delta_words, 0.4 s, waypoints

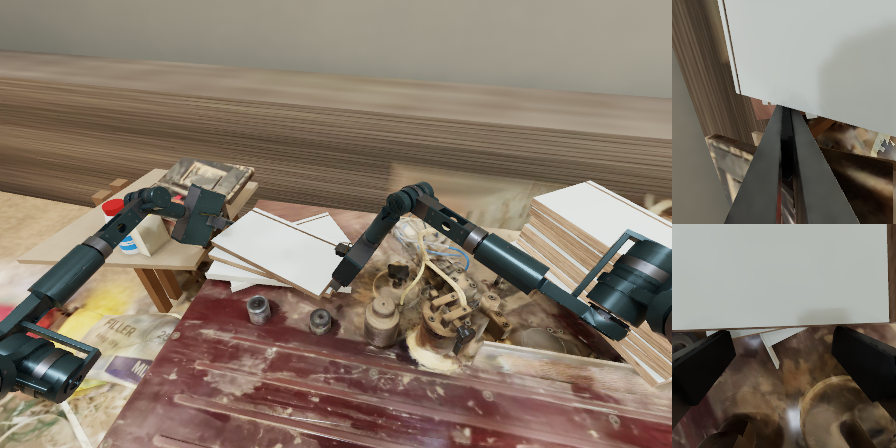R 23 613 539, -33 92 20, 52 0 85, 80. L -314 606 734, 43 69 59, -38 73 -58, 0. Base. Camera 684, 0 64 77, 100 0 0

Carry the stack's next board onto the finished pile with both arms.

R left 1 up 15 near 5 tipaway 0 L up 2 away 2 cw 1 B500500500
